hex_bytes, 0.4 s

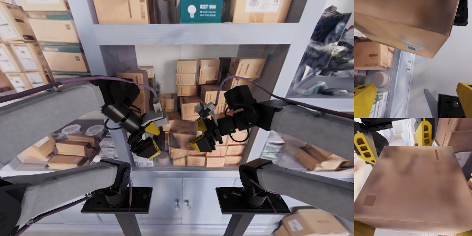R 55 270 354, -90 43 11, 13 0 99, 81. L -71 285 342, 62 78 12, 13 4 -99, 93. Camera 564, 0 49 87, 100 0 0

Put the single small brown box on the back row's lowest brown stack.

A6BA248053E48029C24227F97FF7FD7F47F980B000
